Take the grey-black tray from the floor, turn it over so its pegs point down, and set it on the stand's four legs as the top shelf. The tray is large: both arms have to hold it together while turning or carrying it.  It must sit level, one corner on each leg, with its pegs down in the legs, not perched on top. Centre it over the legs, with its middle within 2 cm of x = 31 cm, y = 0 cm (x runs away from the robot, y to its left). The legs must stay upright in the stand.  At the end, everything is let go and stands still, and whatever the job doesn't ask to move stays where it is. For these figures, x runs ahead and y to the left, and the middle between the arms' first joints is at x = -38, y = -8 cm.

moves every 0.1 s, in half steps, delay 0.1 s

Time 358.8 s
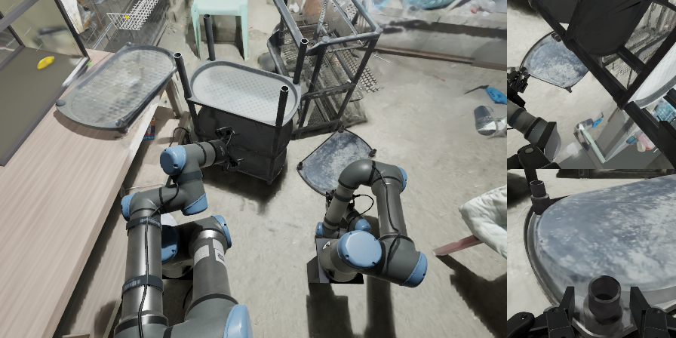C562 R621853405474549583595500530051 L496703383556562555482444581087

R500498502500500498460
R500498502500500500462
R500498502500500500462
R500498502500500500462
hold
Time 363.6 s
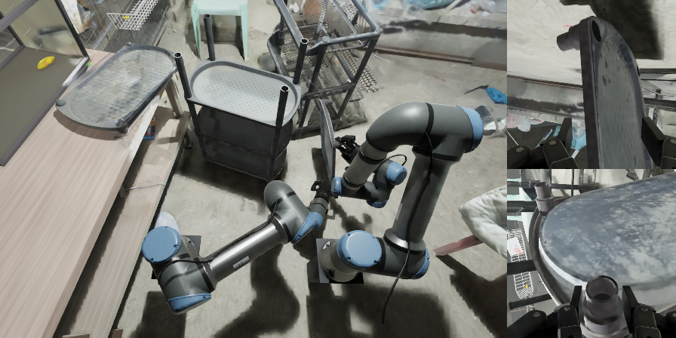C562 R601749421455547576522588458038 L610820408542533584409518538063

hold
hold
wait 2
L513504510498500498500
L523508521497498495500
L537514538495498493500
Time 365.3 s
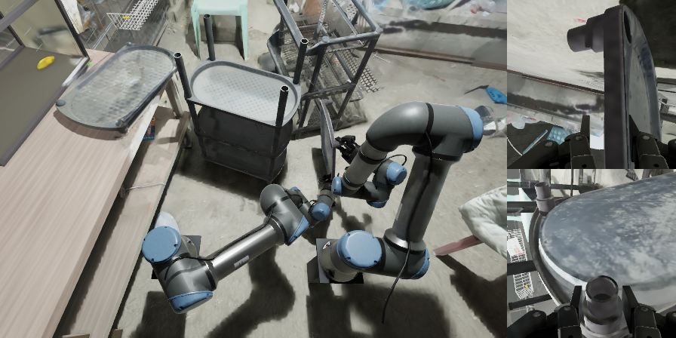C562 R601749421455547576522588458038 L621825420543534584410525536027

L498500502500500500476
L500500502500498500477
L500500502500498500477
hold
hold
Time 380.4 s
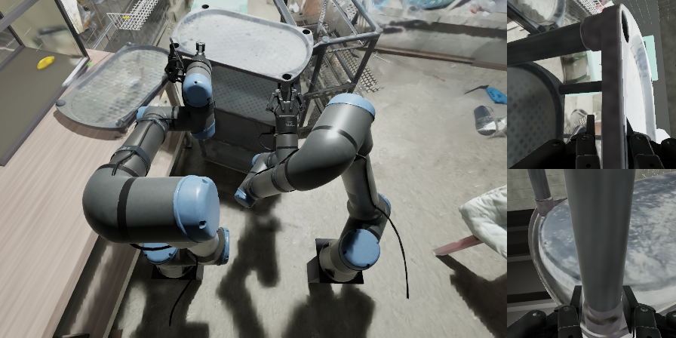C562 R532662423495451587400495492038 L458661451487538592514409540023

L500506500
R500500500 L500500500
hold
hold
hold
hold
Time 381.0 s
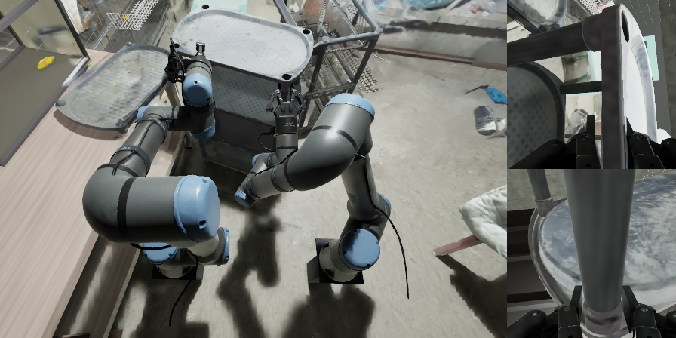C562 R532662423495451587400495492038 L458661451487539591513409540023

R500500500500500500516 L500500500500500500532
R500500500500500500516 L500500500500500500532
R500500500500500500516 L500500500500500500532
R500500500500500500511 L500500500500500500524
L500500500500500500511
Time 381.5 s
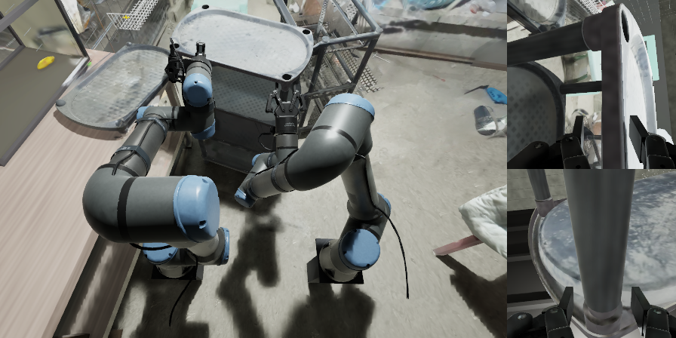C562 R532662423495451587400495492054 L458661451487539591514409540049

hold
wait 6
R501504492 L501496490
R502506484 L503492482
R504514470 L505486464500500500508
R505516462 L504484456500500500508
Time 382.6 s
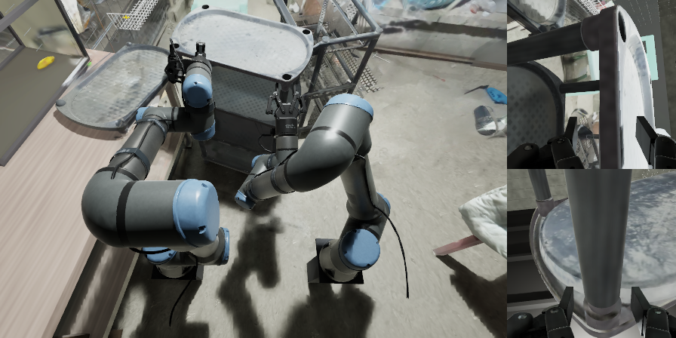C562 R532663422495451587401494492054 L458660449487538591514409540055

R506518456 L505482448500500500517
R506516456 L505482450500500500509
R506516456500500500517 L507482451500500500517
R506516456500500500517 L507480449500500500508
R505514464500500500534 L506486458500500500516
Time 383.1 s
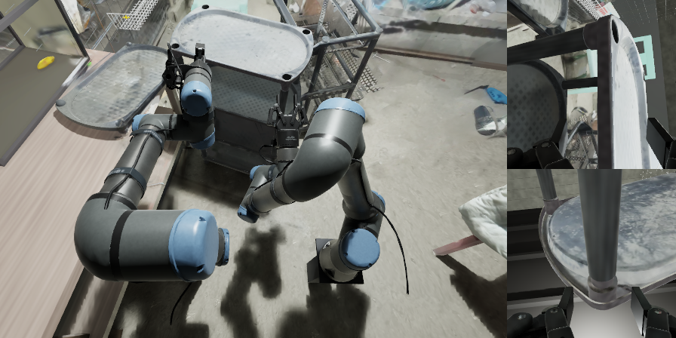C562 R534667412495451587401495492061 L459656438487538592514409540075

R504512472500500500520 L505488466500500500508
R502506486500500500517 L502498484500500500508
R503500494 L501500492
L498504500
hold
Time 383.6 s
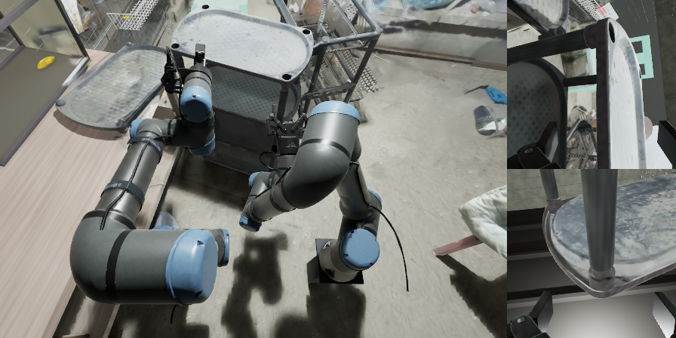C562 R534669408495451587401495491088 L460653433488538592514409539087

hold
hold
hold
hold
hold
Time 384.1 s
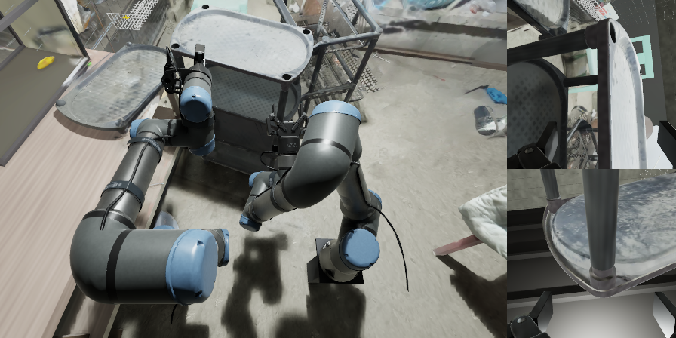C562 R534669408495451587401495492088 L460654433488538592514409539087

hold
hold
hold
hold
hold
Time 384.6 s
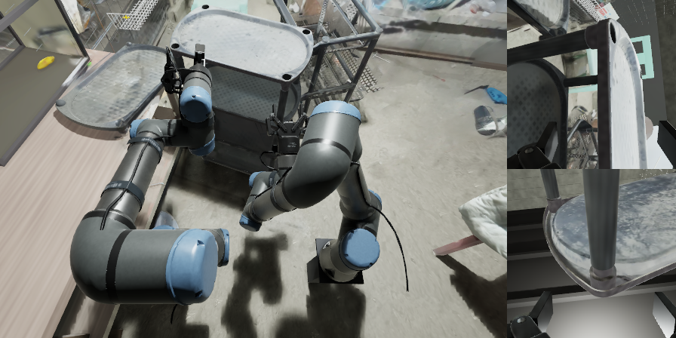C562 R534669408495451587401495492088 L460654433488538592514409539087

done
